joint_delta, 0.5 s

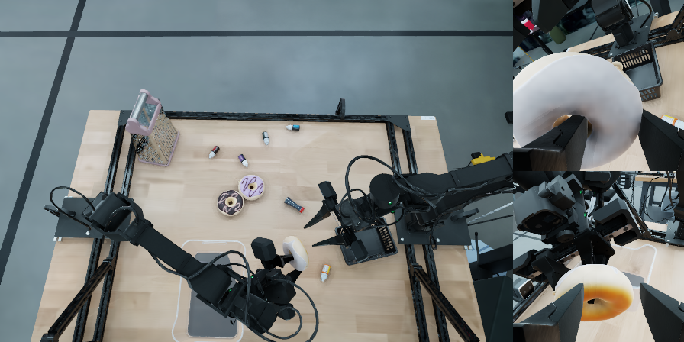R joints 13 60 39 3 -11 -4, -103 -108 258, -37 88 -30, 92 39 -1, 40. L joints -31 123 98 -13 -59 -3, -156 -76 195, 51 -79 -34, -81 -31 -51, 31. Camera -295 20 1034, 41 0 -91, 1 -100 0

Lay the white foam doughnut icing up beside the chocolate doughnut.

R507529563273495784501 L500500500500500500485
